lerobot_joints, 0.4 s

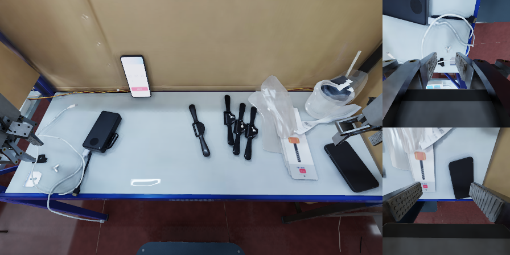R joints -61 79 119 -106 20 141 -1, 445 -419 120, -3 -1 -100, 0 -100 1, 81. L joints 38 93 -84 -98 -23 144 51, 417 386 124, 0 14 -99, -100 0 0, 36. Camera 232 -21 545, 51 2 -86, 1 -100 -2
{"right_j1.pos": -61.1, "right_j2.pos": 79.2, "right_j3.pos": 118.5, "right_j4.pos": -105.6, "right_j5.pos": 19.6, "right_j6.pos": 141.3, "right_j7.pos": -1.3, "right_grip.pos": 100, "left_j1.pos": 37.8, "left_j2.pos": 92.5, "left_j3.pos": -83.6, "left_j4.pos": -98.1, "left_j5.pos": -23.3, "left_j6.pos": 144.1, "left_j7.pos": 50.5, "left_grip.pos": 44}

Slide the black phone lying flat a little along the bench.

{"right_j1.pos": -65.3, "right_j2.pos": 79.9, "right_j3.pos": 117.4, "right_j4.pos": -107.0, "right_j5.pos": 16.6, "right_j6.pos": 130.9, "right_j7.pos": -7.2, "right_grip.pos": 100, "left_j1.pos": 38.1, "left_j2.pos": 92.5, "left_j3.pos": -83.9, "left_j4.pos": -97.9, "left_j5.pos": -23.4, "left_j6.pos": 143.8, "left_j7.pos": 50.5, "left_grip.pos": 48}
